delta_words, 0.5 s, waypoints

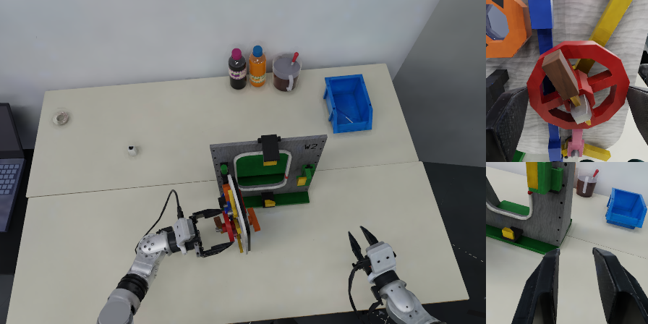R 243 830 222, -34 23 91, 92 -14 38, 25. L -62 841 241, 96 -1 27, 27 3 -96, 74. Camera 1017, -2 90 44, 100 2 0

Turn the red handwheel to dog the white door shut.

R right 18 down 7 near 6 tipnear 6 cw 6 tipleft 4 open 1 L right 0 tipaway 0 close 13
